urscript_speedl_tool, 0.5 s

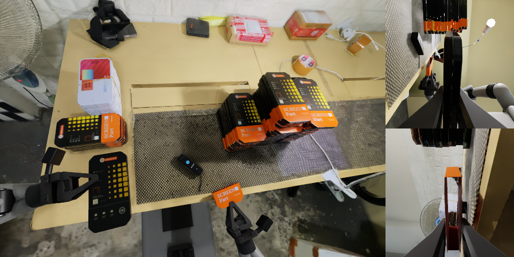R 208 559 -51, -32 -7 94, -1 100 8, 17. L -196 467 24, 95 0 31, 0 -100 0, 14. Camera 583, 13 93 35, 99 -14 0

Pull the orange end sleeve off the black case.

speedl(in_tool([-0.001, 0.002, -0.003, 0.00, 0.00, 0.00]), a=5) # right
rq_move(217) # right
speedl(in_tool([-0.025, -0.093, -0.083, 0.01, -0.08, -0.02]), a=5) # left
rq_move(255) # left
